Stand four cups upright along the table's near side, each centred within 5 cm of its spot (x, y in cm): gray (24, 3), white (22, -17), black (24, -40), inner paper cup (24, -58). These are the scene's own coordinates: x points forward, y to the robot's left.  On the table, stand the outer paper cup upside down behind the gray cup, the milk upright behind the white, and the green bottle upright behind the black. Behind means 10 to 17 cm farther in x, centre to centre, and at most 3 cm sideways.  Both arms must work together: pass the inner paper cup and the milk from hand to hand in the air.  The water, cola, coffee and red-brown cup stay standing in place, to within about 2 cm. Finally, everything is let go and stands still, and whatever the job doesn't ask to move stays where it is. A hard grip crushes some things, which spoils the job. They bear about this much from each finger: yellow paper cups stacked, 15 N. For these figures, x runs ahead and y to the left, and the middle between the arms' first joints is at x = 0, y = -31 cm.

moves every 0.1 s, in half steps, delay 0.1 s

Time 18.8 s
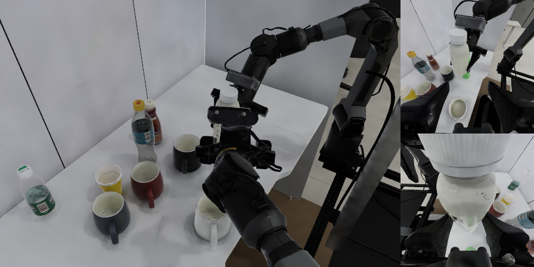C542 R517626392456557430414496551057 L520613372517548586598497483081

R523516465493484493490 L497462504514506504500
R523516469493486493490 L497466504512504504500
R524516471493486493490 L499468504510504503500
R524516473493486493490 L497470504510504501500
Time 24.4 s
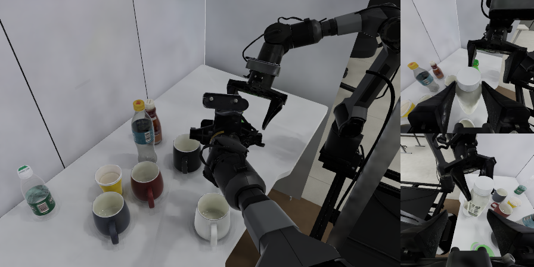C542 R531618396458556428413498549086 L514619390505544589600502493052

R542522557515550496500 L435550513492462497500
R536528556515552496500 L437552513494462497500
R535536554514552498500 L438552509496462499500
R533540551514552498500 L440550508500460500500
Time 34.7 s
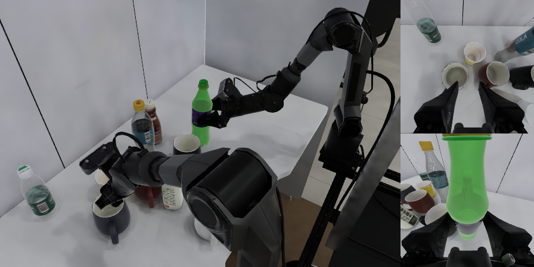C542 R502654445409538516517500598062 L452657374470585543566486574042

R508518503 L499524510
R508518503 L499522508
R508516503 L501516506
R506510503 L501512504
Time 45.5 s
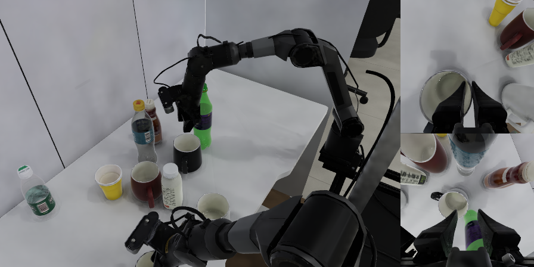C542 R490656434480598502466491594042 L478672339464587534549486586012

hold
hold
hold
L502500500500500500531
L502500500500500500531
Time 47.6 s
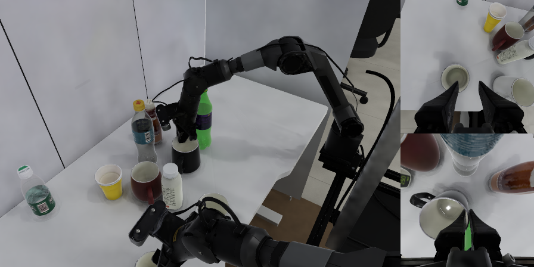C542 R487671434481598502466491594006 L482657335463586534550487586041

R496454499
R492450499
R490446499501498508494
R492446501501498508494
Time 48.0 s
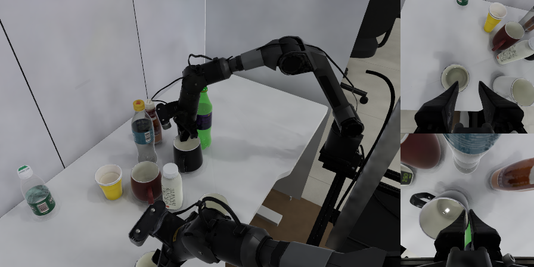C542 R488669434484599502466493594006 L482657335463586534550487586041

R492444501501500508494
R492442501501500508494
R492440501501500508494
R492442501501500510494
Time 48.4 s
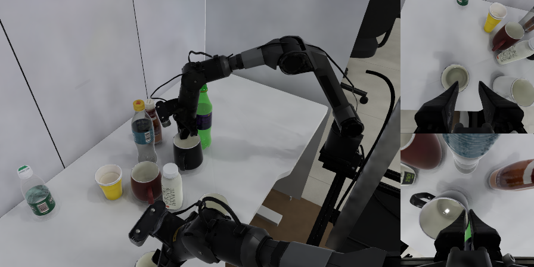C542 R488666434485599502466493594006 L482657335463586534550487586041

R492450501501500510494
R490456501501500510494
R492458499499500508494
R492460501499500508494
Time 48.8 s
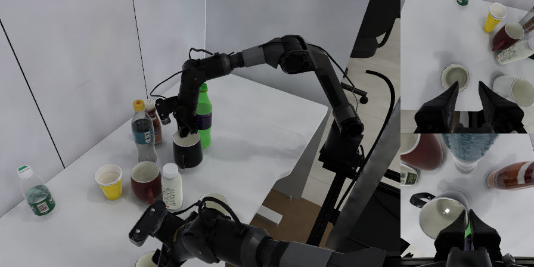C542 R488665434485599502466493594006 L482657335463586534550487586041

R492460501501500508494
R492468499499500508494
R494478497
R498490498
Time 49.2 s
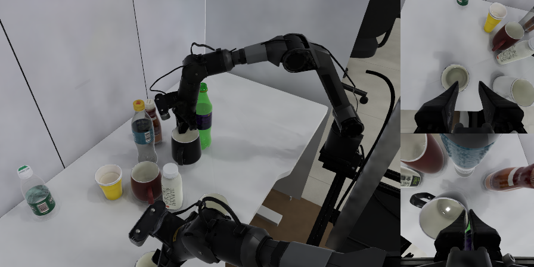C542 R487660435481598503466491594006 L482657335463586534550487586041

hold
hold
hold
R503484490502496502494
R509466481503494507494
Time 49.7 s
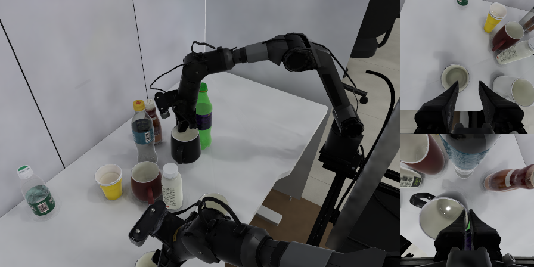C542 R487660435481598503466491594006 L482657335463586534550487586041

R520448475505494509494 L490494517
R527440468505492509494 L479490535
R535442471505494509494 L468482556
R542444476505496509494 L462484567
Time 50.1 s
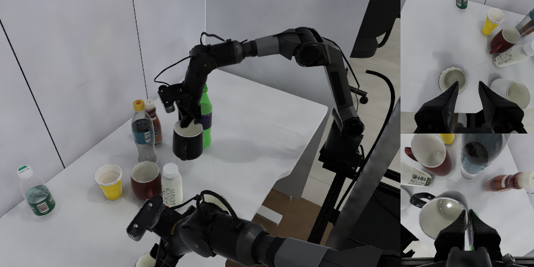C542 R490649429475597503462488592006 L480655339463586535548486586041

R555452486505502507494 L459482575499502504500
R561460495505506505494 L459482577499502506500
R568476506502514502494 L459484577499502506512
R571490514500518500494 L459484575499502508512
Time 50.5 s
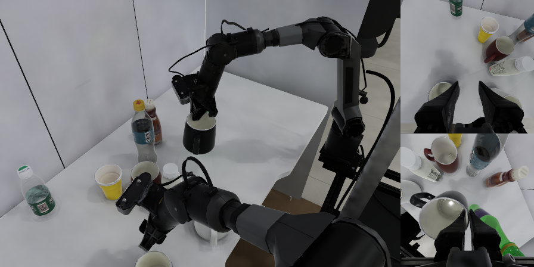C542 R501641427473596504464486592006 L474652351463586534548487587047

R572506520499522496494 L459484577499502510519
R571518526499522496494 L459484577499502510513
R568530530499524494494 L459486577498502512518
R566538534499526494494 L459488575498502512513
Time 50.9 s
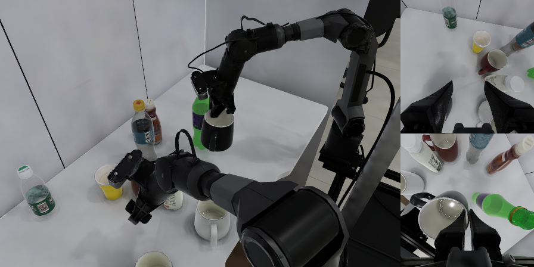C542 R514641429477597505473488596006 L466649364458584534549489587071

R560548531499526494494 L459490573496500514518
R557556528497524493494 L459492573496500514513
R551562524497522495494 L457498571496500514506
R547568521499520496494 L456504568496500514500
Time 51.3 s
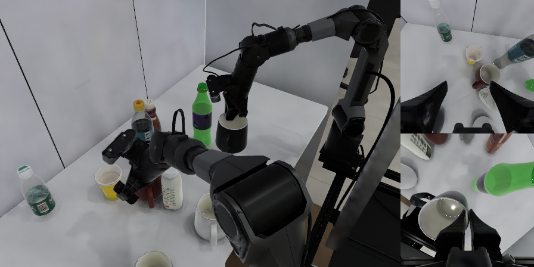C542 R525649433482598506485491598006 L459647377452581534549493587090

R540574516498520500494 L454514566496498514500
R534574513500518502494 L453520562496498514500
R520554513502512502494 L468518542494500511500
R510548512502508502494 L471522532495500509500
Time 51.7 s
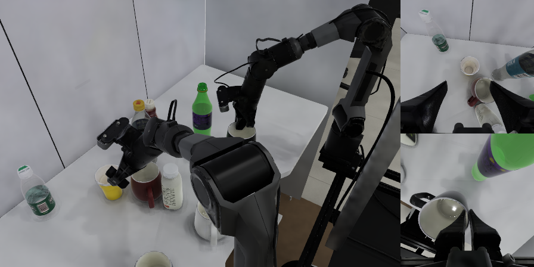C542 R532659434484598506494492600006 L452649387447578532547497588090

R503546508502506502494 L474524529497502508500
R503548508 L474526527497502506500
R503548507 L476524523
R503544507 L479520519
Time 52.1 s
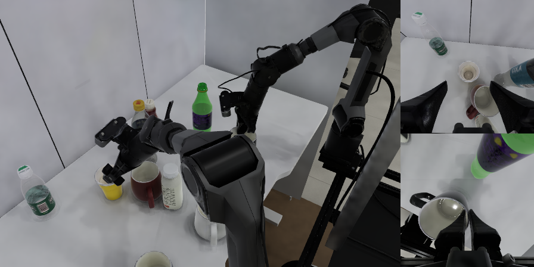C542 R533664434481598507496492600006 L448653391445577530547499588090

R503538507 L484518514
R503534507 L484518510
R503534507 L485518508
R503534507 L485518508
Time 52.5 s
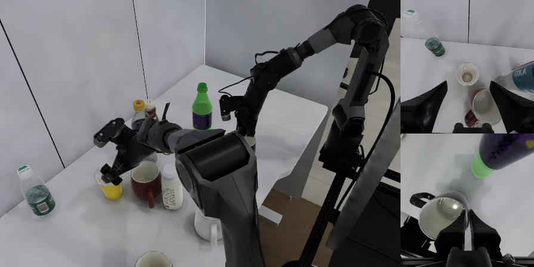C542 R532667434481598507496492600006 L446655392445577531548499588090

R503532507 L485518508
R505528507 L487514506
R505524507 L489510505
R505522507 L493506503
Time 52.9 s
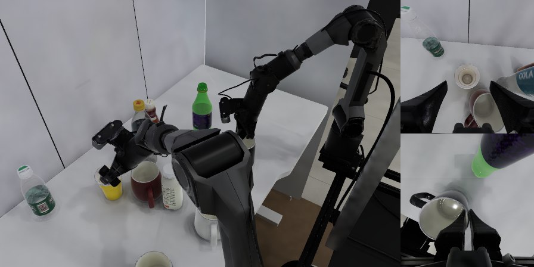C542 R532668434481598507496492600006 L445657393445577531547499588090

R505522507 L494504501
R505520507 L496504501
R505516505 L496504501
R504510503 L498504502
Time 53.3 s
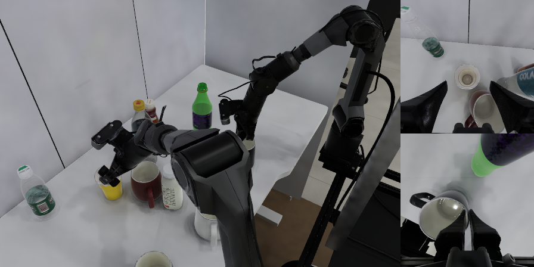C542 R533671435482598508497492600006 L445657393444577531548499588090

R502504500
hold
hold
hold
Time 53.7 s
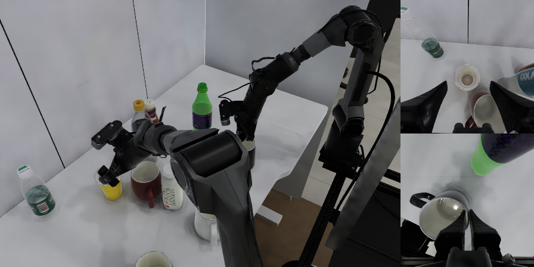C542 R533671435483598508497492600006 L444658393444577531549500587090

R500500500500500500536
R500500500500500500536
R502484500500500500526 L492512501500498500495
R506466499502500498507 L486524502500498502495
R510440497 L475534508
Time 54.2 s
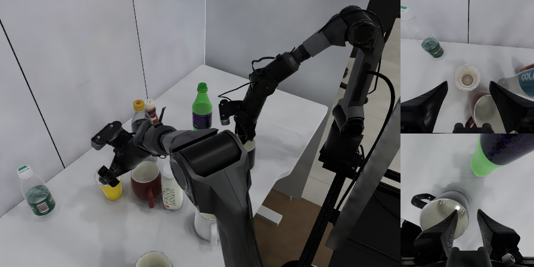C542 R532669435481598508497491600041 L443660393444577531548500588085

R515422494 L470538514
R519426493 L472532514
R522436491 L478526513
R518462490 L487512508502500500495
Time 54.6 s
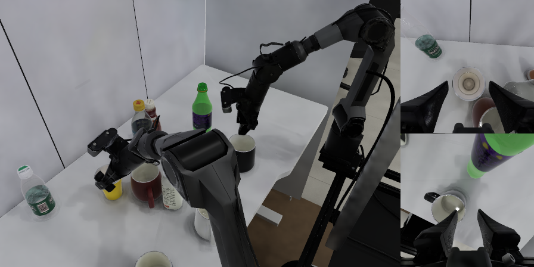C542 R534658436481598510499490599041 L439666395444577530548500588085

R514480490 L493502505502500500495
R509492491 L497496504500500500495
R507496491 L500496502500500500495
R505496491 L500498502500500500495
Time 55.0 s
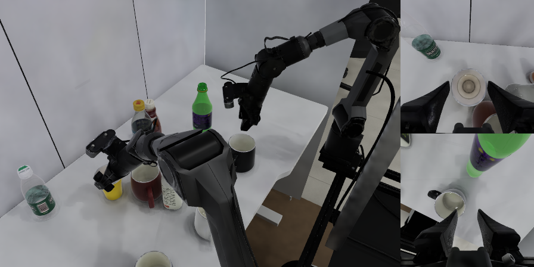C542 R534656436482598510499490599041 L438666396443576531548500588077

R505496491 L500500500500500500495
R505496493 L500500500500500500495
R503498496
hold
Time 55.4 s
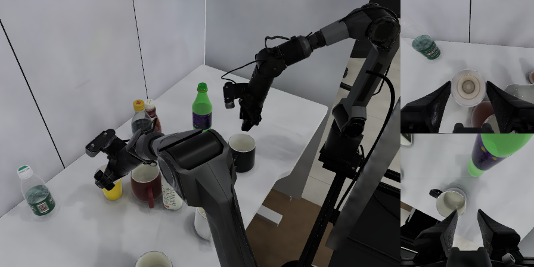C542 R535655435483598509498490600041 L438666396443576531548500588073

hold
hold
L500484498
L500468498
L500442498
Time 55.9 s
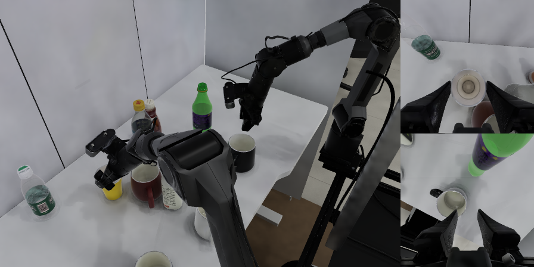C542 R535655435483598509498490600041 L439666396444577531549500587073

L500418498
L498428500
L500430500
L500434500
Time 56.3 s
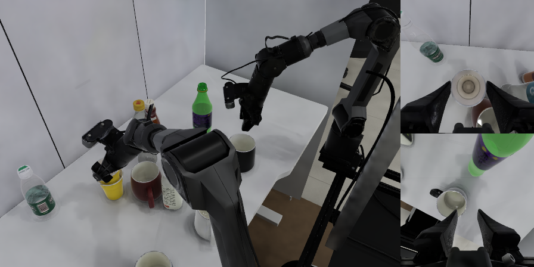C542 R535655435483598509498490600041 L438658396444578530548500588073

L500434498
L500438498
L502454498
L502460500
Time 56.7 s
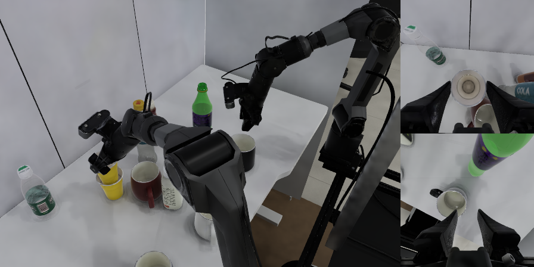C542 R535655435483598509498490600041 L438651396445578530548500588073

L500462500
L500460500
L500458500
L500460500
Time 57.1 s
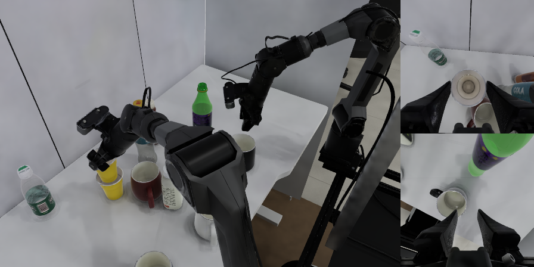C542 R535655435483598509498490600041 L438648395445578529548500588073

L502460500
L502462500
L500468500
L500474500
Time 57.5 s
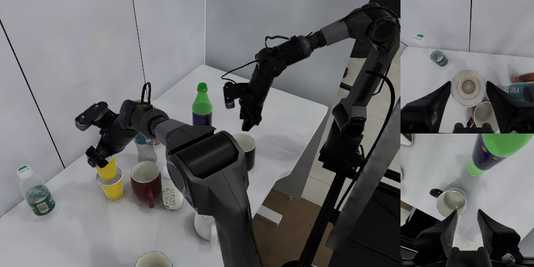C542 R535655435483598509498490600041 L438645395445578529547500588073

L500478502
L500478502
L500478502
L500480502
L500482500
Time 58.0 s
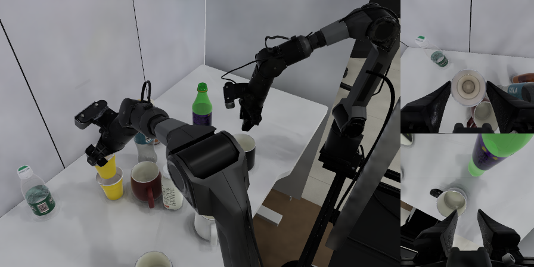C542 R535655435483598509498490600041 L438644396444578530547500588073

L500488500
L500494500
hold
hold
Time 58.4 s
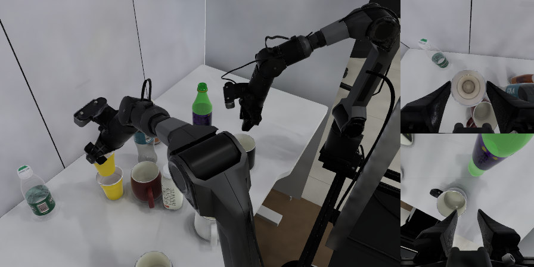C542 R535655435483598509498490600041 L438642396444577530547500588073

hold
L518494503498510500500
L535488507496522499500
L559484513494534499500
L575486515492544497500
L582488518492548497500
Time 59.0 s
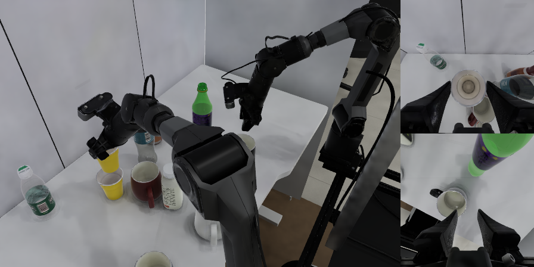C542 R535655435483598509498490600041 L444638397449578537560502580073

L582486518494550497500
L582486518496548499500
L583488516496548499500
R495490495493490505500 L583490516496548499500
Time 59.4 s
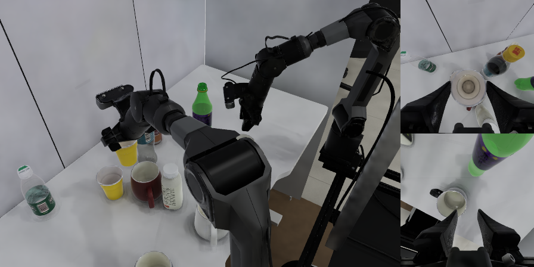C542 R535655435483598509498490600041 L457634399461579547579503561073

R489480490489482508500 L581490516496550499500
R480466483484470514500 L581492514496550497500
R474458482483464520500 L581494512496550497500
R473456478483462522500 L583496510496548497500
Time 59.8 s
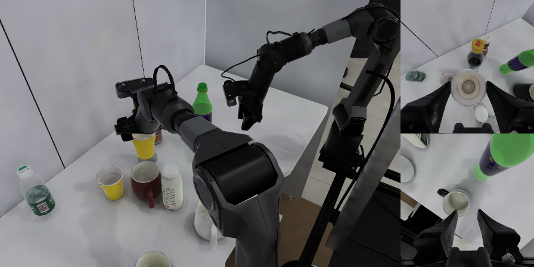C542 R533651432477597498484498599041 L468630402475579555593503537073

R473456476482460524500 L584496508496548497500
R473458474482460526510 L586498508498548498500
R474458472482460526510 L584500506500548498500
R476460470482462526514 L584500508500548498500
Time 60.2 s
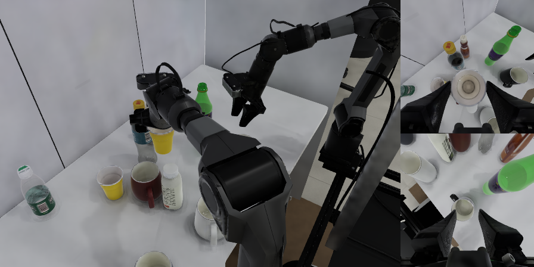C542 R528645428466592482462504592051 L481628403491579560599503511073

R478460469482462524510 L584502508501548496500
R480460469484462526514 L584504508501548496500
R480462471484462526510 L584502508503548496500
R480464471482462526515 L583500510503548496500
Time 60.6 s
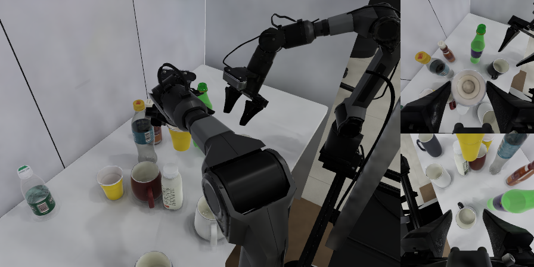C542 R525638422459584465442505581069 L493627404508579561599503484073

R482466469482462526511 L583500510503548494500
R482470469480460523505 L581500510505548495500
R482474469480460523500 L581500512505548495500
R479488467483468520500 L573504513505544495500
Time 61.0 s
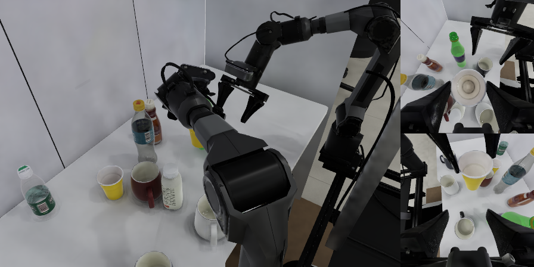C542 R521632418456574449425502566079 L505625405524577559591503459073

R473502462484476516500 L565506511503540492500
R473520462489486508500 L543508508501526492500
R475528464493494503500 L525508506499514494500
R478532471 L516508504499504496500
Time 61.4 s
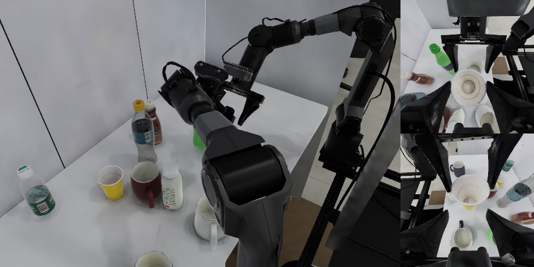C542 R517633412457567439418500557079 L512625406535575556583503444073

R483532477 L512508504
R488528486 L510508503
R492526487 L508508503
R494526487 L508508503
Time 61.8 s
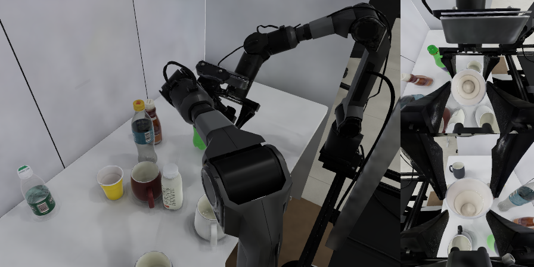C542 R515635410456567440419499558079 L512625407536575556583503444073

R494526487 L506508503
R496526487 L504506501
R496526487 L500504500
R495524489
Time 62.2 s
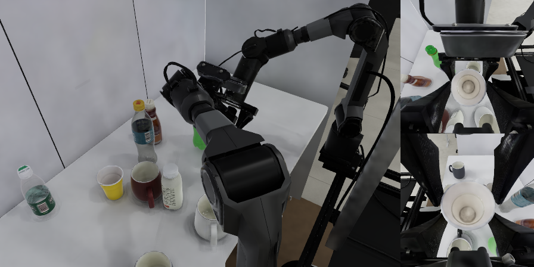C542 R514638408456567440419499558079 L513625407537575556582502443073

R497520493
R501516496
R502514498
R502514498
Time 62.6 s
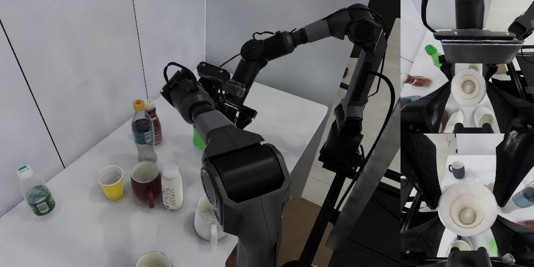C542 R513639407456567440419499558079 L513626407537575555582502443073

R502512498
R500506498
hold
hold
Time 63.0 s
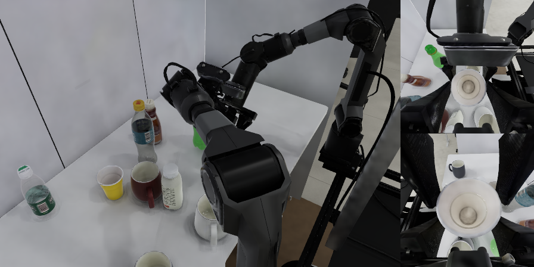C542 R513640407457567440419500558079 L513626407537575556583502444073

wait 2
R498500502500500500495
R497500504500500500495
R498500502500500500495
R498498502500500500495
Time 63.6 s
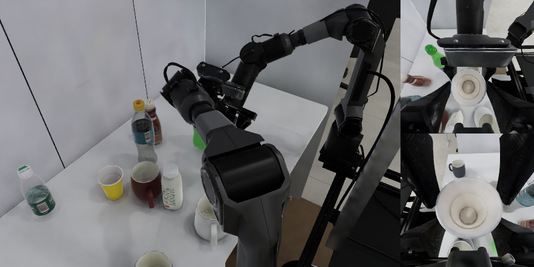C542 R513641407457567439419501558074 L513626407537575556583502444073

R498496502500500500495
R498496502500500500495
R498496502500500500495
R500498500500498500495
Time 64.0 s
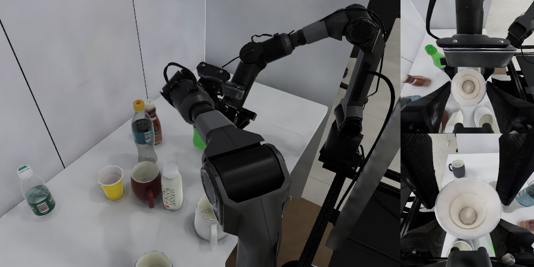C542 R513640407457567440419500558066 L513626407537575556583502444073

R500500498500498500495
R502500498500498500495
R502500498500498500495
R502500500500500500495
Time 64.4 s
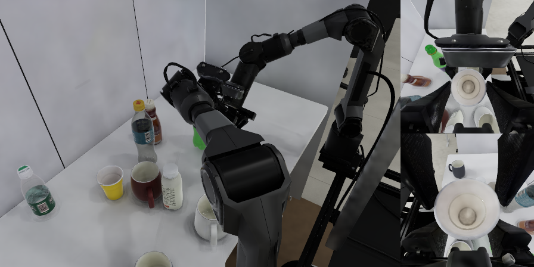C542 R513640407457567439419500558059 L513626407537575556583502444073

R502500500500500500495
R502500500500500500495
hold
hold
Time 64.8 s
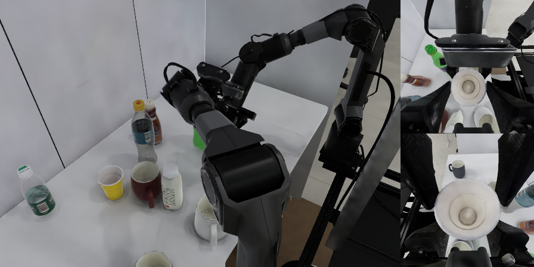C542 R513640407457567439419501558057 L513626407537575556583501444073

R502500498500500500508
hold
hold
hold
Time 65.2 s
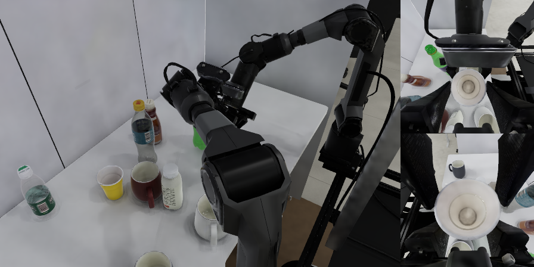C542 R513640407457567439419501558057 L513626407537575556583501444073

hold
L500500500500500500517
L500500500500500500517
L494486489500500500510
R496496501 L485472476
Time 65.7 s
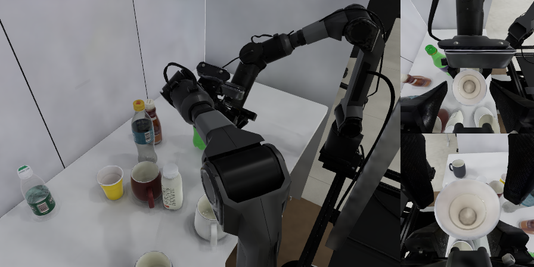C542 R513641407458567439419501558057 L513626407537575556583502444090

R503496510504510501500 L479454463
R509498522506522499500 L473438452
R517500535510534497500 L463438448496488499500
R520500543513542496500 L455444449494476501500
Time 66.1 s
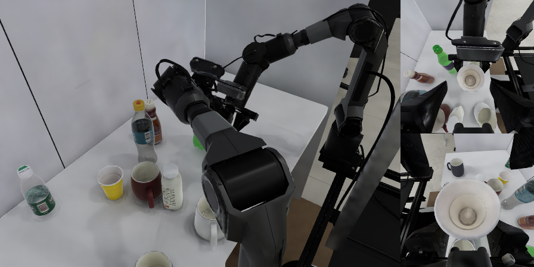C542 R515641409453569445424501565057 L509618402536574557584501446090

R523500550513546496500 L448462456490464501500
R525502552512548498500 L441474461490458501500
R526504554510550499500 L440490469488456500500
R528506559510550501500 L439500475488454500500
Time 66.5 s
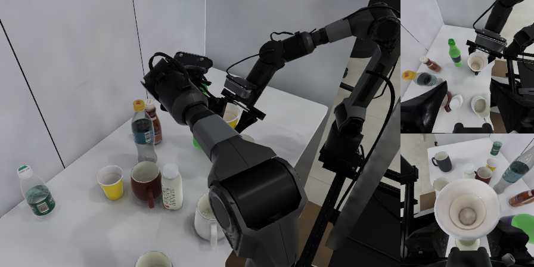C542 R521642416445574462442499582057 L500613396524577559594497466090

R530508561510550501500 L438510481490454501500
R529508563510550501500 L435516487490452503500
R529512565510550503500 L435524489490452503500
R529516567509550505500 L435528489490450501500
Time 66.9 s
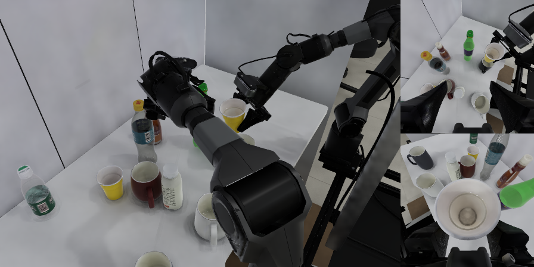C542 R527645425439577481467496594057 L491615394509580559600496491090

R530522569507550507500 L433532488492450501500
R528526569505548509500 L433534490492450501500
R529530567505548511500 L432538492492452501500
R529532567502548514500 L430540492492452499500
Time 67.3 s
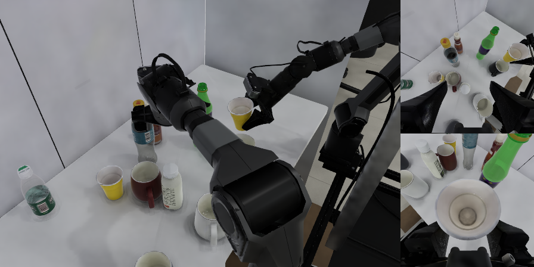C542 R534651434436577499492494600057 L481620393493583556598496519090

R527534567502546516500 L431542490492452499500
R525536566501542518500 L433540490492450499500
R523536566502540516500 L433540488492450499500
R523538566504538515500 L433542488492452497500
